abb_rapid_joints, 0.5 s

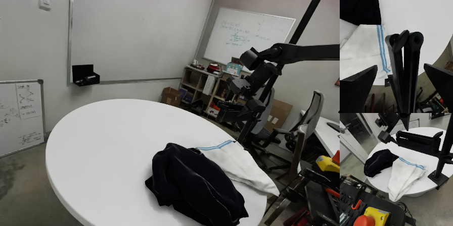R joints -25 139 126 -58 0 -85, 499 -230 238, 29 -14 -95, 82 -47 32, 86. Camera 392 473 403, 44 -81 -38, -78 -56 28
MoveAbsJ [-24.5,139.1,125.9,-58.0,0.3,-85.1], vmax, fine, tool0;
g_MoveTo 85.7;

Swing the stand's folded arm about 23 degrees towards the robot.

MoveAbsJ [-24.4,139.7,125.8,-62.2,0.5,-87.3], vmax, fine, tool0;
g_MoveTo 86.0;
